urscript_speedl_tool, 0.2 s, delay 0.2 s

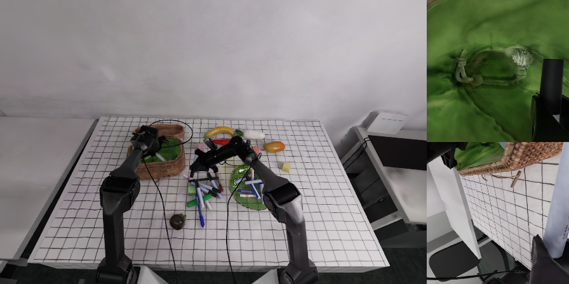R -60 732 446, -80 58 -12, 59 79 -16, 15. L -267 808 580, -14 95 27, 63 -13 77, 15. Camera 894, 2 78 63, 100 -3 0

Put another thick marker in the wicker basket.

speedl(in_tool([0.019, -0.042, 0.056, 0.33, -0.04, -0.42]), a=5) # right
rq_move(255) # right
speedl(in_tool([-0.008, -0.007, 0.032, 0.03, 0.01, 0.04]), a=5) # left
rq_move(255) # left
